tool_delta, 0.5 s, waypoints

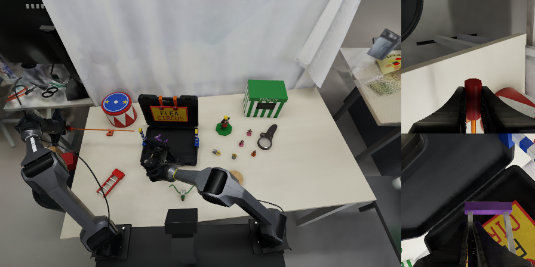R -172 837 485, -2 55 83, -75 -56 35, 4. L -621 812 551, 1 87 49, 3 -49 87, 15. Camera 950, 0 84 54, 100 0 0

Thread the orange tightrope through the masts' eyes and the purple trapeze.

R504528489495496450496 L500500500500500500485
